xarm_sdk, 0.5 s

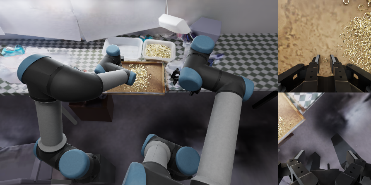R 321 -255 307, -3 1 -100, -66 -75 2, 85. L 572 99 22, -1 0 -100, -6 -100 0, 21. Camera -89 -20 1018, 48 -2 -88, -3 -100 1
right.set_servo_cartesian([321.0, -255.1, 307.0, 179.0, 1.7, -41.6])
right.set_gripper_position(849)
left.set_servo_cartesian([572.1, 99.0, 22.4, -180.0, 0.5, -3.6])
left.set_gripper_position(212)

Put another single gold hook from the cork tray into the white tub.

right.set_servo_cartesian([320.9, -255.1, 306.9, 179.0, 1.7, -41.6])
left.set_servo_cartesian([571.9, 99.5, 24.0, -179.9, 0.4, -3.6])
left.set_gripper_position(3)
